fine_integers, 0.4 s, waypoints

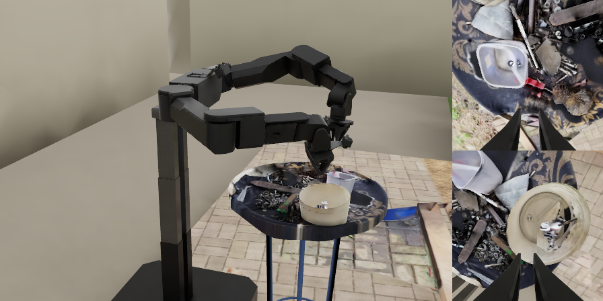R 615 -222 176, 7 33 -94, 46 -85 -26, 14. L 626 47 180, -4 -11 -99, -93 37 -1, 20. Base. Camera 795 -1737 790, -29 89 -34, 95 31 0
61460,-22161,17554,-27516,-6486,-2083,1405,62596,4664,17984,17078,-25254,1064,2003,0,0,0

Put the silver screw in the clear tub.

done
